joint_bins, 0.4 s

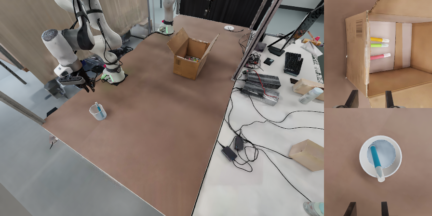R joints -42 -30 -26 -152 -12 124 0, 151 -876 236, 3 2 -100, -83 -55 -3, 33. L joints 11 -2 -31 -112 -33 118 -7, 525 222 385, 1 -53 -85, 2 -85 53, 34. Camera 846 -1152 849, -29 50 -82, 87 49 -1

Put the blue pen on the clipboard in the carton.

127 128 129 128 128 128 128 94 128 128 128 128 128 128 128 100
